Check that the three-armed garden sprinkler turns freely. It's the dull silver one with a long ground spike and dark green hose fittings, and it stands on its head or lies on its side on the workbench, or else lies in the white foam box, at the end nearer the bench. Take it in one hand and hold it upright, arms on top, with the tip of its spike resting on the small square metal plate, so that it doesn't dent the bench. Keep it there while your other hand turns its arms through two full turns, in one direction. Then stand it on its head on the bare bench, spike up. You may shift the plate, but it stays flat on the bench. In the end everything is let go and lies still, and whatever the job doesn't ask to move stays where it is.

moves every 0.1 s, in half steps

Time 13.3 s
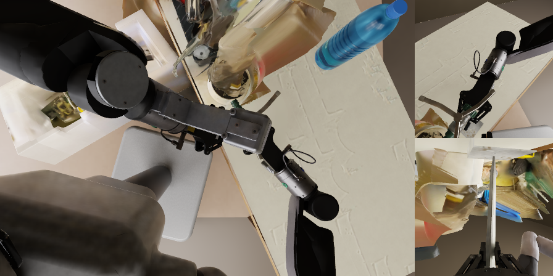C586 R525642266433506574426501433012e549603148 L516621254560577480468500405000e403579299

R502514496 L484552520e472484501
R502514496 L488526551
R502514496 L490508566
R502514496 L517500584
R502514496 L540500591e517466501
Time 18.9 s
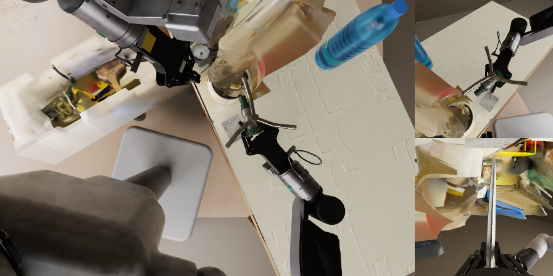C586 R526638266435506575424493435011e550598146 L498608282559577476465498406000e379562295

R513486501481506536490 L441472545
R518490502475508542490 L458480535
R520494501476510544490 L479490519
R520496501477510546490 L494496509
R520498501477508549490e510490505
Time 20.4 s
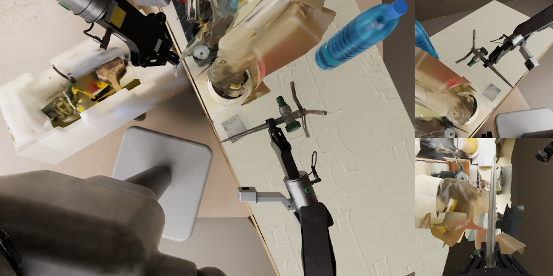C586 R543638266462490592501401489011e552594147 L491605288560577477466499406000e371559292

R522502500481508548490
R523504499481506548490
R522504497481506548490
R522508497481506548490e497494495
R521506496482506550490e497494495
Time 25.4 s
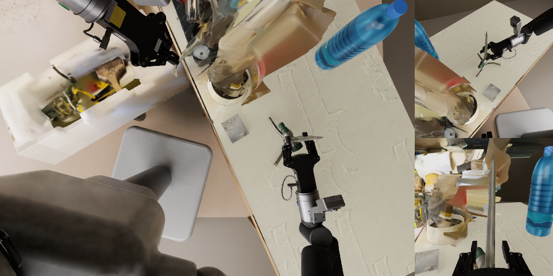C586 R565655257480495598598501521043e552599149 L491605288560577477466499406000e371557291

R499496503502500499511
R498496501
hold
hold
hold
R505492478
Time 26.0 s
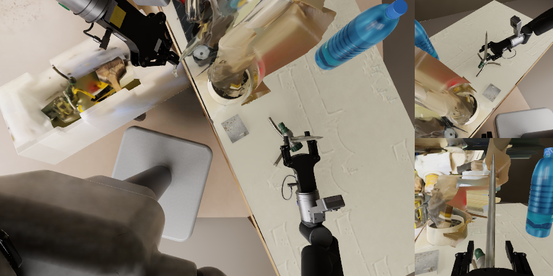C586 R565654257479495598598501521049e551598148 L491605288560577477466499406000e371557291

R510486453
R517466420e449476447
R522446398e426468431
R522462431
R511490476
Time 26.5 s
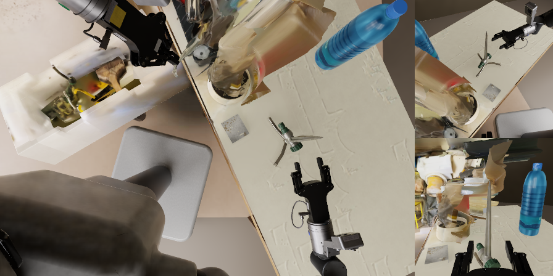C586 R568646241480495598598501520049e542593139 L491605288560577477466499406000e371557291

hold
hold
hold
hold
hold
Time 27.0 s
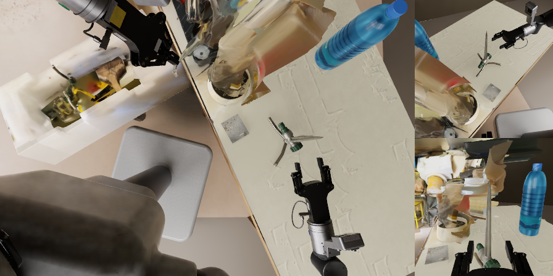C586 R568646241480495598598501521049e542593139 L491605288560577477466499406000e371557291

hold
hold
hold
hold
hold
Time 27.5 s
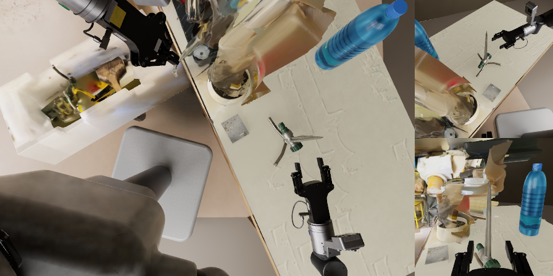C586 R568646241479495598598501521049e542593139 L491605288560577477466499406000e371557291

hold
hold
hold
hold
hold
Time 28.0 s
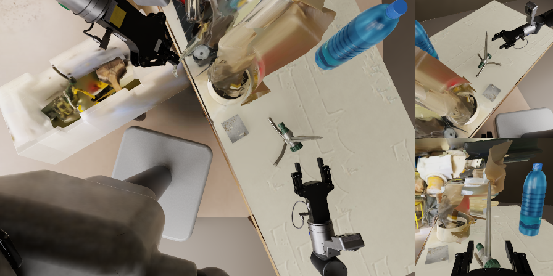C586 R568646241479495598598501521049e542593139 L491605288560577477466499406000e371557291

done
